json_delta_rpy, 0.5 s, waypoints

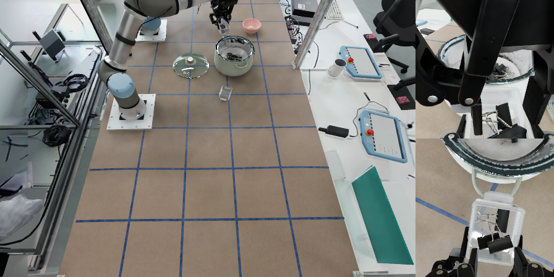R 525 205 186, 0 0 -100, -89 -46 0, 44. L 532 195 148, 27 -85 -46, -95 -30 0, 64. Camera 429 -1113 1015, 0 48 -88, 100 0 0

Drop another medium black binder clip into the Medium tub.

{"right": {"position": {"x": 28.9, "y": -204.8, "z": -11.5}, "rotation": {"roll": -2.1, "pitch": -3.5, "yaw": 12.0}, "grip": 0.51}, "left": {"position": {"x": 0.0, "y": 0.1, "z": -0.2}, "rotation": {"roll": 0.0, "pitch": 0.0, "yaw": 0.1}, "grip": 0.28}}
